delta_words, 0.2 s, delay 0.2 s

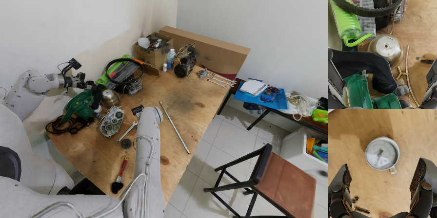R -101 708 391, -16 94 30, 88 0 47, 92. L -444 548 623, 57 56 59, 73 -1 -69, 121. Camera 770, 0 79 61, 100 0 0

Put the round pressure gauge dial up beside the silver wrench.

R right 4 near 1 tipaway 0 open 1
